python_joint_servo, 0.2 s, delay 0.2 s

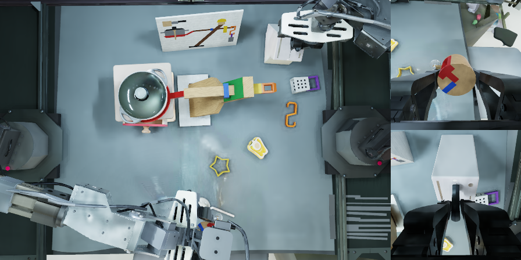R joints -50 -8 23 1 72 45, 234 -255 161, 2 4 -100, -7 -100 -4, 11. L joints -19 9 -3 -5 44 -13, -187 -31 239, -27 -58 -77, -96 16 22, 45. Camera 0 2 848, 5 -1 -100, -1 -100 1
right.servo_j([-0.870, -0.136, 0.394, 0.015, 1.252, 0.794])
right.gripper.move(0.011)
left.servo_j([-0.334, 0.150, -0.044, -0.088, 0.763, -0.221])
left.gripper.move(0.045)

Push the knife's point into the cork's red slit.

right.servo_j([-0.824, -0.209, 0.355, 0.014, 1.356, 0.838])
right.gripper.move(0.000)
left.servo_j([-0.332, 0.130, 0.011, -0.090, 0.691, -0.211])
left.gripper.move(0.000)
